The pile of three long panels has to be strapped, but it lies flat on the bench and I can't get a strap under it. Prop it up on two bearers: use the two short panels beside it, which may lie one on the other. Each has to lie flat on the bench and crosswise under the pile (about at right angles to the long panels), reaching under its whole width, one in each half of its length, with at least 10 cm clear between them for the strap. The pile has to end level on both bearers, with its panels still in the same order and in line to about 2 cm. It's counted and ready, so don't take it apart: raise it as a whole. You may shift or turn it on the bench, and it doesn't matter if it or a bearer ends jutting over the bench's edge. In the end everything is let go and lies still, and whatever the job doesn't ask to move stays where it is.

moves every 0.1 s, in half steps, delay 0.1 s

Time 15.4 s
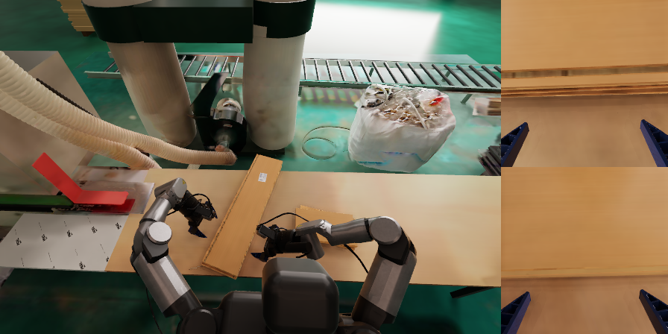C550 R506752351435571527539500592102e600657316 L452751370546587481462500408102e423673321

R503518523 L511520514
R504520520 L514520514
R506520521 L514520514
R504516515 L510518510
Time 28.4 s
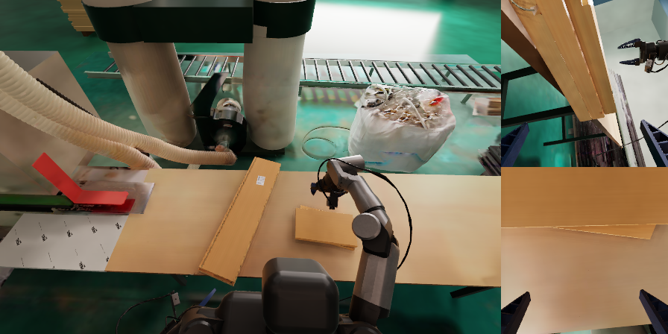C550 R590732401503599517401500516102e591660321 L466756303562504578512401495102e410695219

L545492515490482472500e537530473
L519494505496492488500e514510489
L504498502
hold
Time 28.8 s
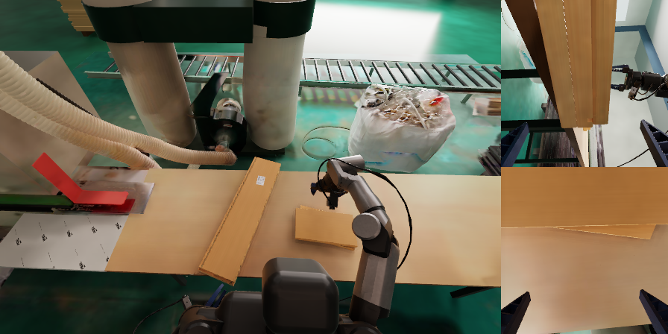C550 R590732401503599517401500516102e591660321 L472755305556500583500400500102e416700214

hold
hold
R499512498 L506500508
R499524496 L513500516
R502528493 L515498522
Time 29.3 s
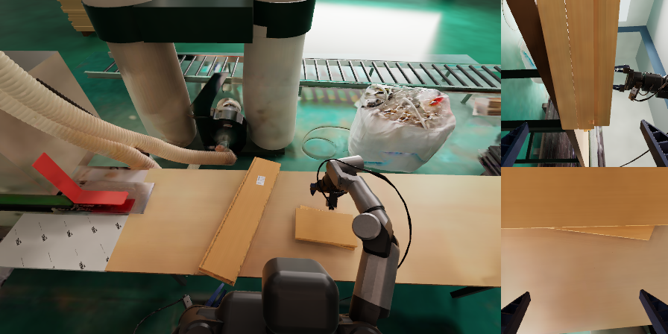C550 R589734401502598517401499516102e592661321 L473755306556500583500400500102e416701214

R504530492 L515498522
R504530492 L515498522
R504530492 L515498522
R505530493 L515498522
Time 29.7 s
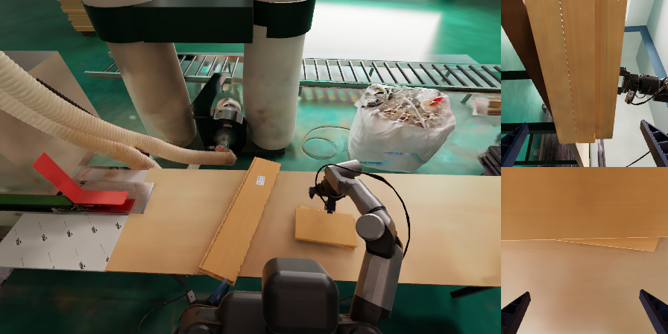C550 R589740399502598517401500516102e594661321 L476755311556500583500400500102e417705215

R505530493 L515498522
R505530493 L512498518500500500484
R502530493 L511496514500500500484
R502530493 L510498512500500500475
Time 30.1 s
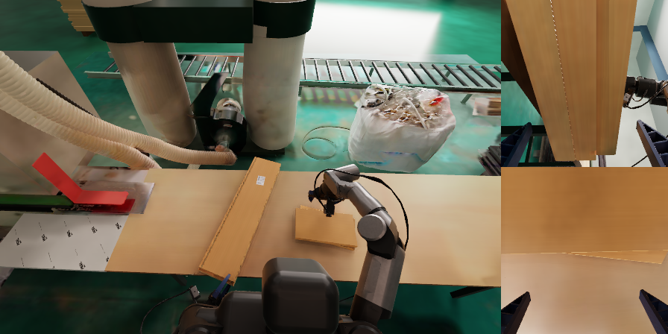C550 R589746398502598517401500516102e596662320 L479755314556501583500400500083e417708216

R504530492 L507498512502500499482
R505530493 L505498506502500499460
R504530492 L503500503500500500460
R504528492 L500500500500500500460
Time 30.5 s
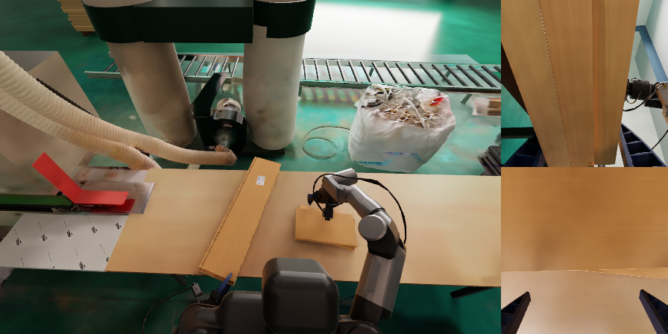C550 R589751397502598517401500516102e597663320 L479755316556500583500400500054e417709217

R504528492 L500498500500500500460
R503522485e522508492 L500498500500500500460
R501514476e527500486 L500496500500500500460
R492506471 L497494493
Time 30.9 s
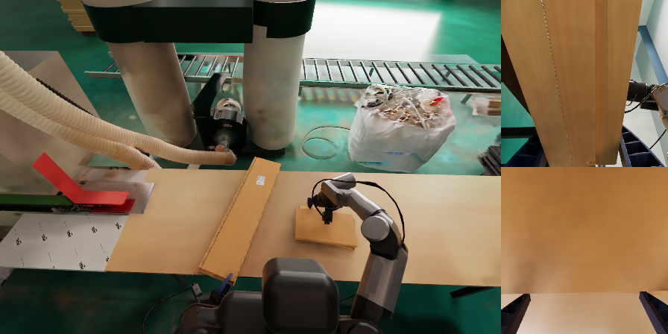C550 R589755394503599517401500517102e600664319 L479755316556500583500400500054e417708216

R493500472 L492490483
R496500473 L488490476
R496502473 L490490475
R496500470500498500500 L490490475
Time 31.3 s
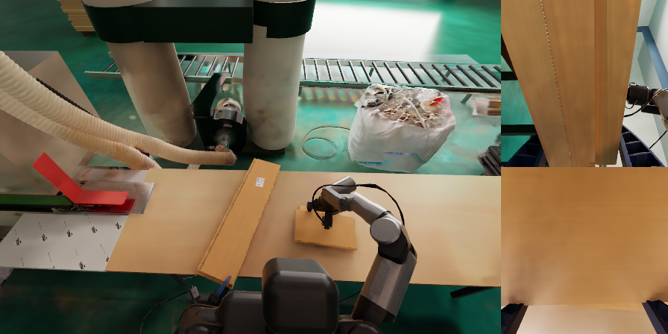C550 R587755388503598517401500516102e604660315 L477755311556501583500400501055e417704215

R496500470 L488488476
R496500470 L490488478503502500490
R495502471500498500500 L491488476
R496502470 L491488476
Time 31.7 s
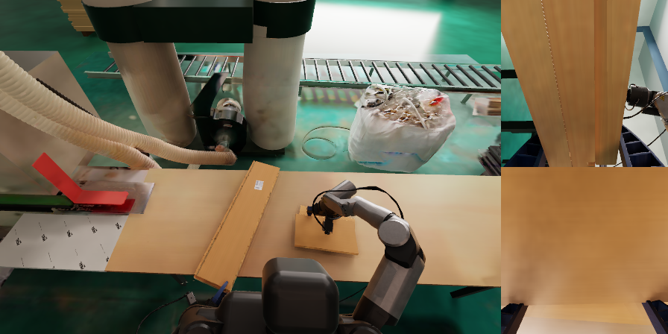C550 R586755382503598518401500515102e607657312 L475755306556502583501400502055e417701214

R496500470 L491488476
R497500471 L490488478
R496500473500498500500 L491488476
R496502470 L491490476503502497490
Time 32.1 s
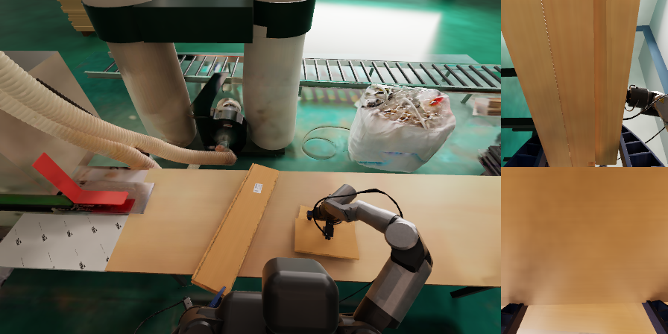C550 R586755376503598518401500514102e610655309 L472755301556502583501400502055e416698213

R496502470 L491490476
R496500470 L492494478
R495500471500498500500 L494500479
R495502471 L497500487503502500540
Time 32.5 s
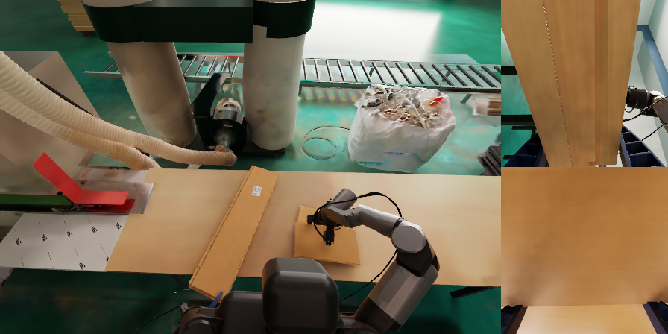C550 R585755370503598517401500514102e612653306 L470755298557500582500400500058e416697213

R496500473 L501500494502502499540
R496500473 L500502497500502500540
R495500471500498500500 L499500498500500500521
R496500470 L496500501500502500507
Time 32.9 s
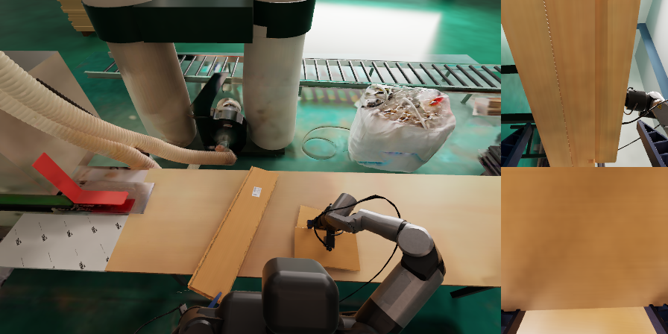C550 R584755365503598517401501513102e614652304 L470755297557500582500400500100e416697213

R497500471 L493500501
R496500473 L491500502501504502500
R495500471500498503500 L493500503
R495500471 L491500505501504502500
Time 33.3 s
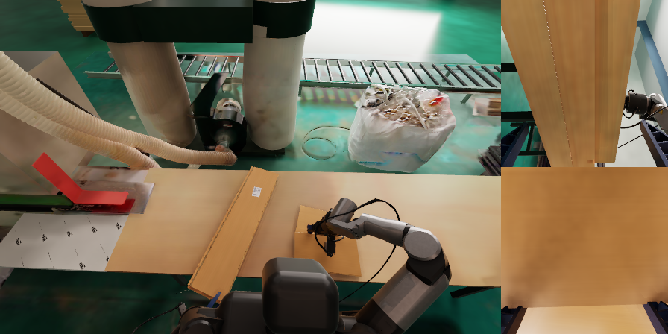C550 R583755359502598517401500512102e616650301 L469755298559500581500400500101e415697215

R496500473 L491500505
R495500471 L493500503500504500500
R496500470500498500500 L493500503
R496500470 L491500505501504502500
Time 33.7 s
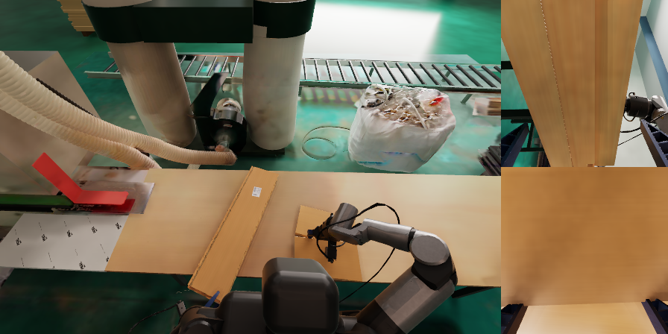C550 R582755354502598517401500511102e618650298 L468755298561500579499400500101e413696216

R496500470 L493500503
R496502470 L493500503500504500500
R497502471 L491500502
R501500482 L494500502
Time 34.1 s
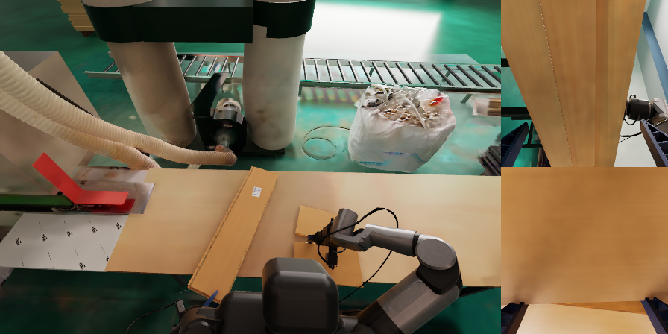C550 R581755348502598517401500511102e620649295 L467755299563500578500400500101e412696218

R499500483 L494500502501502502500
R498500481 L494500502
R498500481 L494500502500504500500
R501492494 L494500502
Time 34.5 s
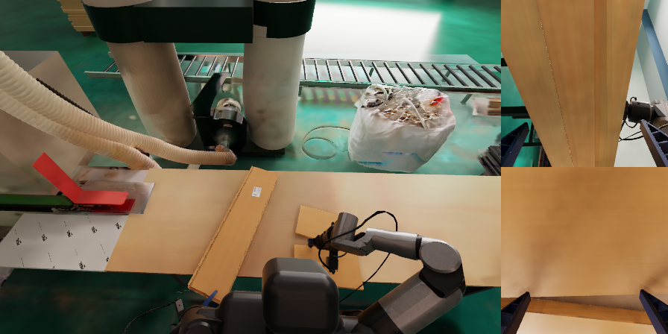C550 R581756345502599517401500511102e621649294 L466755299564500577499400500101e411696218

R501488504 L495500504
R500486510 L495500504
R499486508 L494500502501502502500
R501486507 L494500502
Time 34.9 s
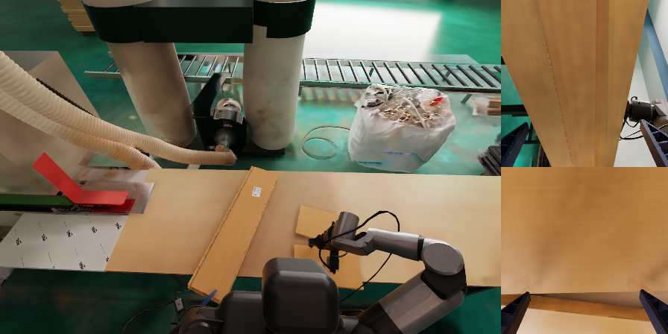C550 R581753346502599517401500511102e621649293 L465755299565500576500400500101e410696219

R501488507 L496500501
R499488508
R498490507 L497500503500502500500
R501490507 L497500503
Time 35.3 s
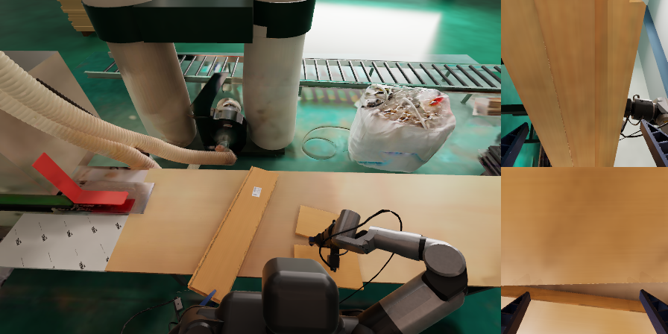C550 R581751347502599517401500511102e621648293 L465755299565500576500400500101e409696220

R499490506 L497500503
R499490506 L496500501
R499490506 L496500501500502500500
R501490507 L496500501
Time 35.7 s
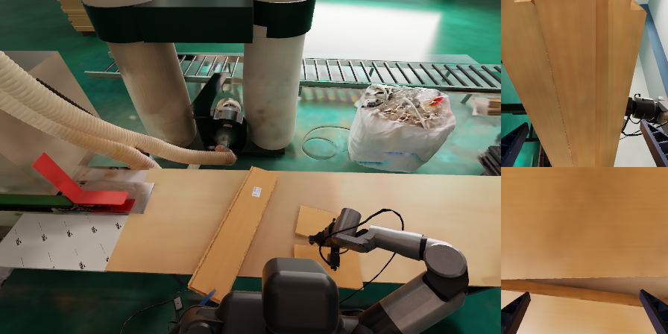C550 R582750347502599517401500511102e621648292 L464755300566500575500400500101e409696220

R499488508 L497498503
R499488508 L497500503
R499490508 L498500501500502500500
R499494506
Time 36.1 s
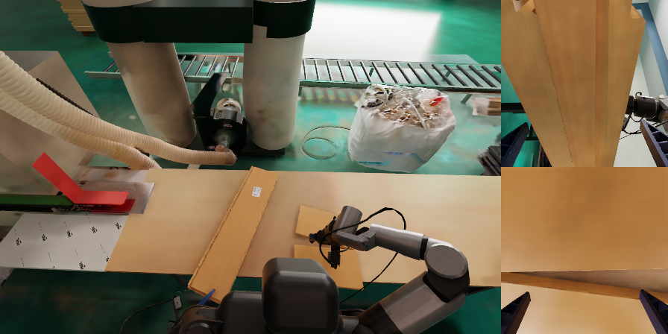C550 R582748348502599517401500511102e621648292 L464755300567500575500400500101e408696221

R498496501
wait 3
R510498502500510503500 L493500511
R522500505497518505500 L488500520
R529502507495522507500 L488500523501502502500
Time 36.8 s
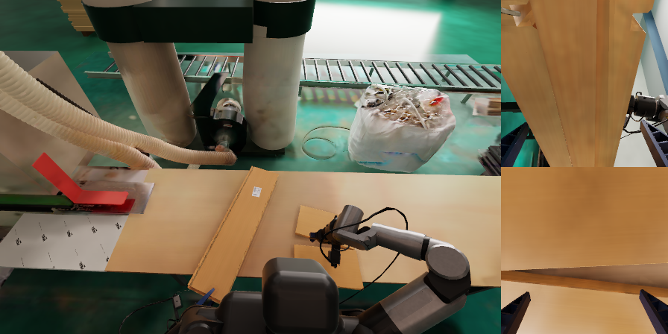C550 R584747349501599516402498519102e622648291 L462755302567500574500400500102e407696223

R531504506495524507500 L486500521
R529504505495524507500 L486500524500502500500
R529504505495524507500 L488500523
R529504505495526507500 L488500523500502500500
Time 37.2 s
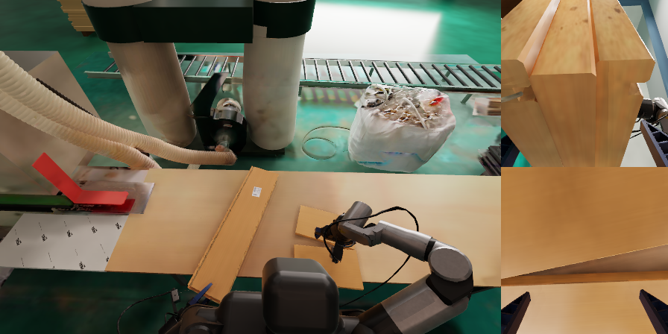C550 R589748350498599513406494533102e623649290 L460755306568499573499400500102e405697226

R531506506495526507500 L488502523
R532506505495526507500 L486500524500502503484
R531504503495526507500 L486500524500502503484
R529504505495526507500 L486500524500502500475
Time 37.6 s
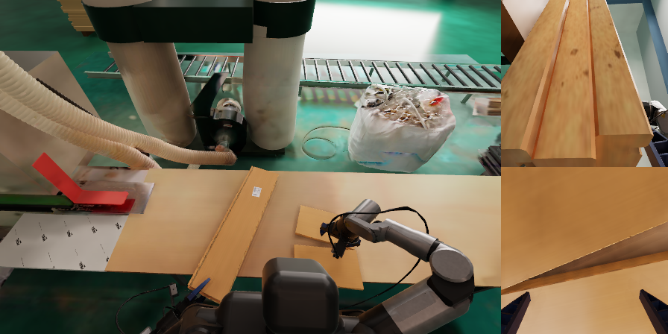C550 R595748352495599510415490552102e625651289 L457755312569500572500400500083e403698229

R531504506495526507500 L488500523500502500483
R532504505495526507500 L493498513500500500460
R531504503495526507500 L498500504500500500460
R531506503495528507500 L500498500502500499460
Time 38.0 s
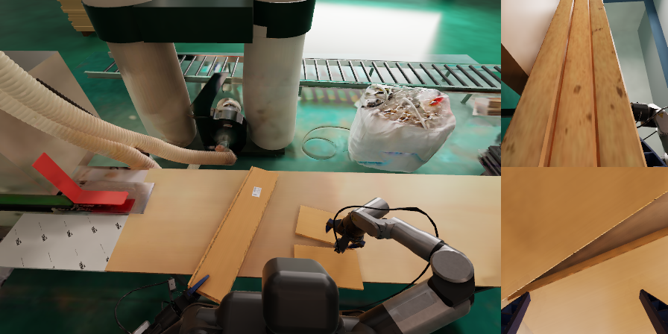C550 R600748353492599508425489566102e626652289 L456755314570501572501400501056e402698231

R531506503495528507500 L502494499502500499460
R531504503495528507500 L503484500500500500460
R529504505495528507500 L503472500498500501460
R532504505493526508500 L501466502498500501490
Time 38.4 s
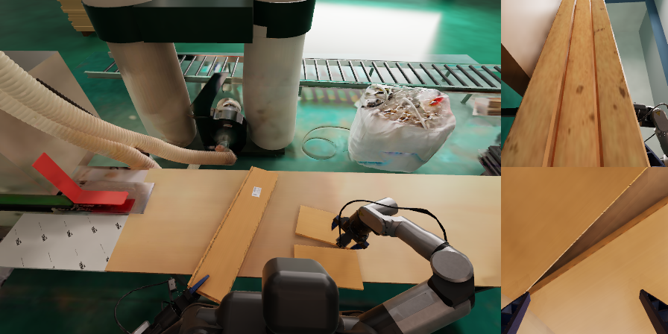C550 R605749354488599507441487580102e626653289 L456753314570502572501400502056e402695231

R532506505493526508500 L501466502498500501490
R532506505495528507500 L503466503497500500490
R528506503495528507500 L503466503497502500490
R531504503495526507500 L503466503497502500490
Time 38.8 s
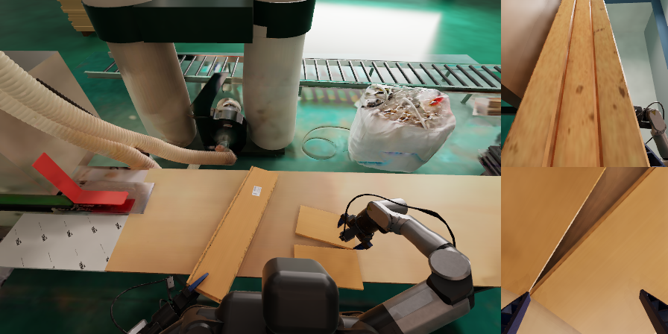C550 R610749355483598506458487590102e627655289 L456748314570506572502400505056e401688231

R531504503495526507500 L504466502498500501490
R532506505495528507500 L504466502498500501490
R531506503495526507500 L505466503498500501490
R531506503494526505500 L505466503497500500490
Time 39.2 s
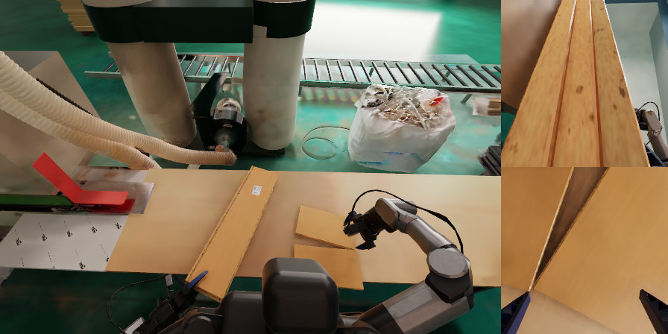C550 R617750356478597506480489597102e627657290 L456742315569509572504400509056e401680231

R529506505492526506500 L505466503497500500490
R529506505493524508500 L504466505497500500490
R531506503495524507500 L504466505497500500490
R529504505497524505500 L504464505497500500490
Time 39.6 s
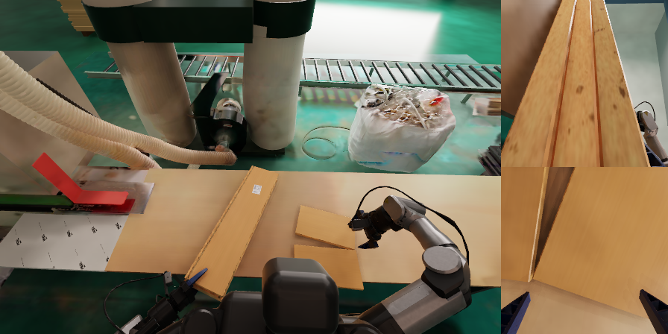C550 R622750357474596507496492600102e627658292 L456738316569512571505401512056e402674231

R528504506495524507500 L504464505497500500490
R522504502495518504500 L505466506498500501490
R517504502497512500500 L507466505498500501490
R508504501498508501500 L505466506498500501490
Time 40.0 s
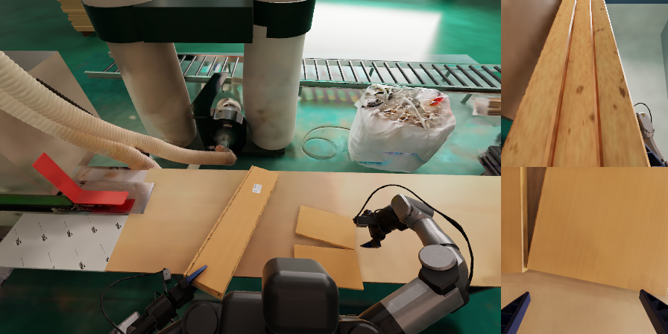C550 R626750358472596508510494599102e627660293 L456732316569515571507401515056e404667231

R508504501498506501500 L505468506498500501490
R507504499 L504476505
R504502499498502501500 L504478505500500500490
R504502499498504501500 L505474506
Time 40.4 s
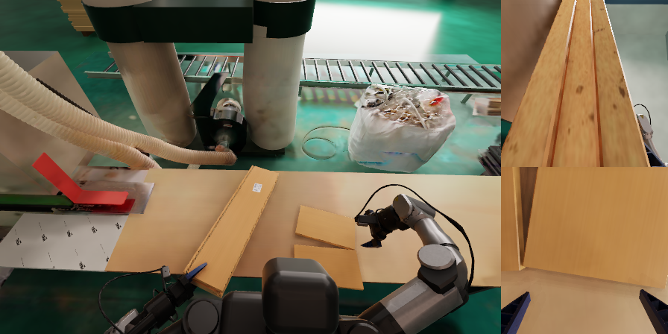C550 R627750358471595508513495599102e627660293 L457728317569518570508402517056e406662230

R504502502 L505476503499502498490
R504502502498504501500 L505476503
R504502502 L505476503500500500490
R506502501 L505476503
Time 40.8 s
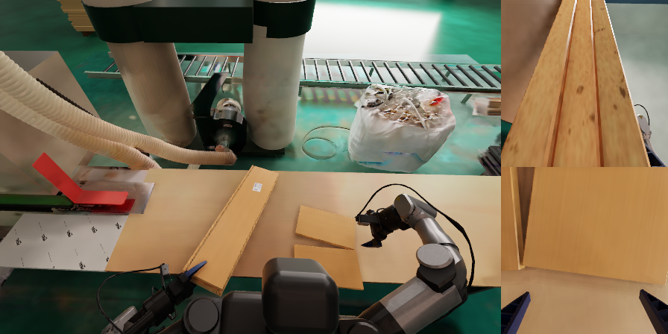C550 R628751358470595509516496599102e627661294 L457725318569520570509402519056e407659230

R503502500500502500500 L505478503
R503502500498504501500 L505484503
R506502501498506501500 L506488501
R507504502498506501500 L506490501
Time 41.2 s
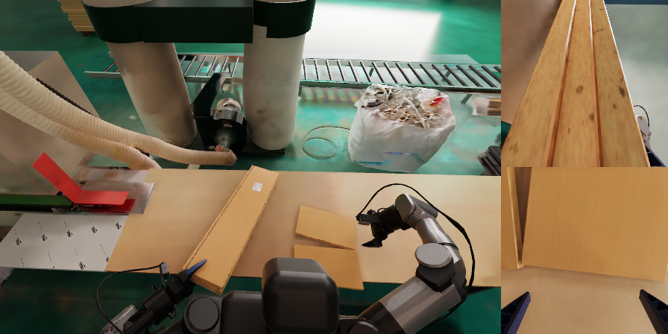C550 R629751358470595509518497598102e627662294 L457724318568520570509402519056e408658229

R507502502498506501500 L506490501
R508502501498506501500 L506490501
R506502501 L506490501
R506504501498504501500 L506490501
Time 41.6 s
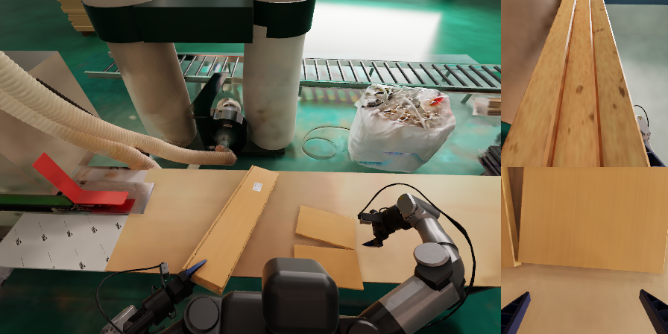C550 R630751359469595509522498597102e627662295 L457724318568520570509402519056e409658229

R507502502498506501500 L506490501
R508502501498506501500 L506492501
R506502501498506501500 L504492502
R507502502498506501500 L503492500
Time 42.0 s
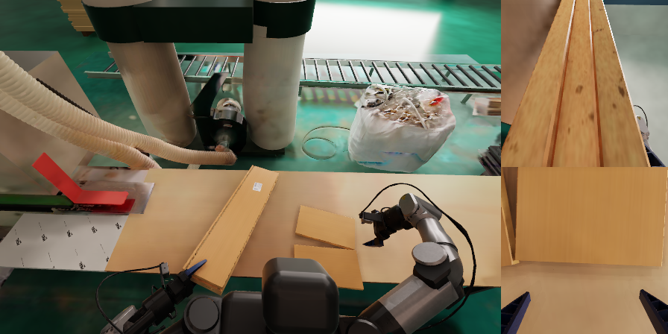C550 R632751359468594510527499596102e626663296 L457724318568520570509402519055e409658229

R507502502 L503492500
R507504502500504500500 L504494502
R506502501498506501500 L503494500
R507502502500506503500 L503494500
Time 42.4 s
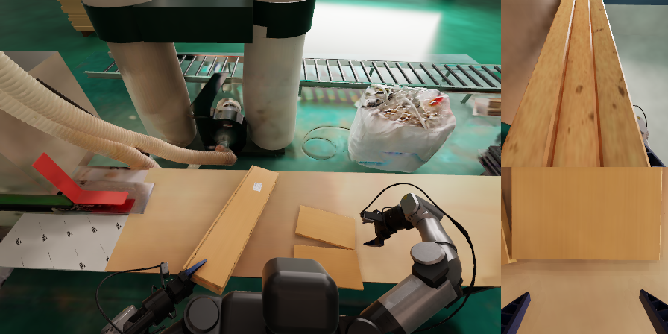C550 R633751359468594511530500595102e626664297 L457724318568520570509402519055e409658229

R507502502498506501500 L503494500
R504504499 L503494500
L503494500
L503494500
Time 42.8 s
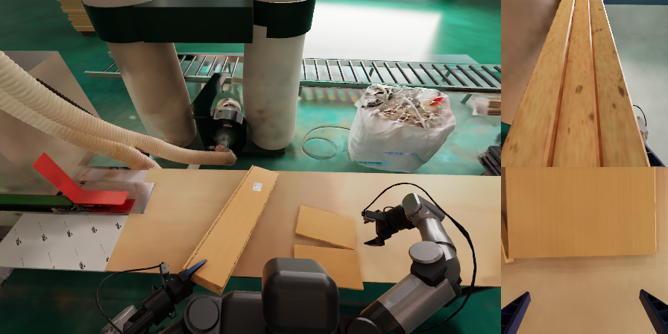C550 R633751359468594511532500595102e626665297 L457723318569519570509402519055e409658229

L503496500
L503496500
L501496502
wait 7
R484524505
R468548511
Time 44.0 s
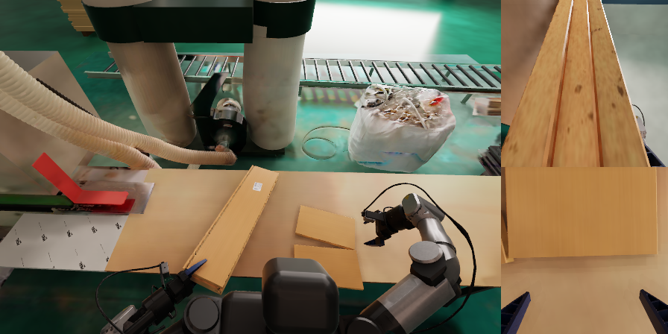C550 R632754361468594511533500595102e626665298 L457723318569519570508402518055e409658229

R467544504
R476524502
R478514505
R474508506
